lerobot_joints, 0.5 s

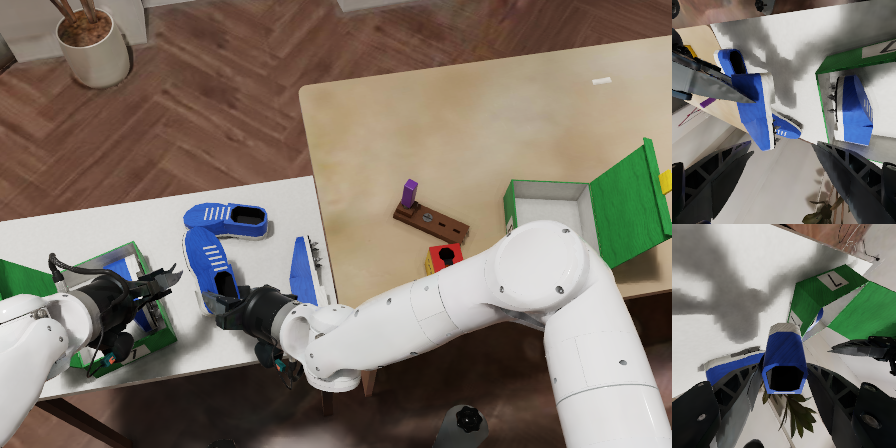R joints -4 -84 -40 -91 -37 34 14, 457 198 106, 61 65 -46, -36 74 57, 44. L joints -14 -8 39 -102 62 -24 0, 477 287 154, 58 -42 -70, 7 88 -48, 74. Camera 41 62 1051, 48 -6 -88, -13 -99 0
{"right_j1.pos": -4.5, "right_j2.pos": -84.2, "right_j3.pos": -39.8, "right_j4.pos": -91.1, "right_j5.pos": -37.1, "right_j6.pos": 34.4, "right_j7.pos": 13.9, "right_grip.pos": 55, "left_j1.pos": -14.1, "left_j2.pos": -7.6, "left_j3.pos": 38.7, "left_j4.pos": -102.0, "left_j5.pos": 61.7, "left_j6.pos": -24.1, "left_j7.pos": -0.1, "left_grip.pos": 94}

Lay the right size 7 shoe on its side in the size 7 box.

{"right_j1.pos": -9.0, "right_j2.pos": -80.6, "right_j3.pos": -39.4, "right_j4.pos": -88.4, "right_j5.pos": -40.0, "right_j6.pos": 37.3, "right_j7.pos": 3.4, "right_grip.pos": 0, "left_j1.pos": -12.9, "left_j2.pos": -6.7, "left_j3.pos": 39.3, "left_j4.pos": -102.5, "left_j5.pos": 64.5, "left_j6.pos": -21.3, "left_j7.pos": 7.5, "left_grip.pos": 96}
